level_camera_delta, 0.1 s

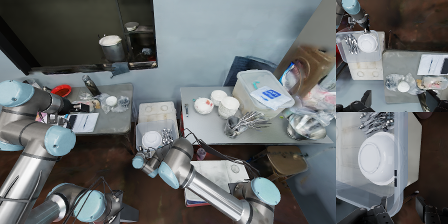R -243 1206 509, -9 81 58, 13 58 -80, 51. L -440 536 437, -2 87 49, -100 2 -7, 88. Camera 971, -1 78 62, 100 1 0

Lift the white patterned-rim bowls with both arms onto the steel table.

R491546535500500500499 L500500500500500500501
